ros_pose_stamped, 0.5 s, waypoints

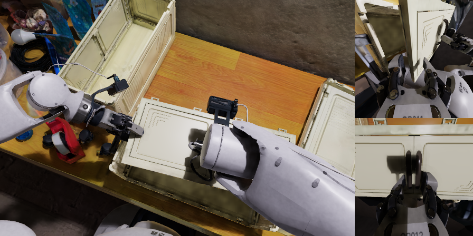R 363 -25 290, 25 10 -96, 12 -99 -7, 41. L 339 185 276, 10 -79 -61, 5 -61 79, 46. Camera 182 6 938, 33 12 -93, 35 -94 0
right_pose: {position: {x: 0.3634, y: -0.0248, z: 0.2899}, orientation: {x: -0.989, y: -0.057, z: -0.131, w: 0.042}}
right_gripper: {position: 0.0406}
left_pose: {position: {x: 0.3389, y: 0.1846, z: 0.2760}, orientation: {x: 0.895, y: 0.044, z: 0.034, w: 0.442}}
left_gripper: {position: 0.0465}

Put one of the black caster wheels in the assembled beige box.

right_pose: {position: {x: 0.3661, y: -0.0245, z: 0.2898}, orientation: {x: -0.987, y: -0.072, z: -0.135, w: 0.044}}
right_gripper: {position: 0.0000}
left_pose: {position: {x: 0.3361, y: 0.2141, z: 0.2973}, orientation: {x: 0.895, y: 0.048, z: 0.036, w: 0.442}}
left_gripper: {position: 0.0562}
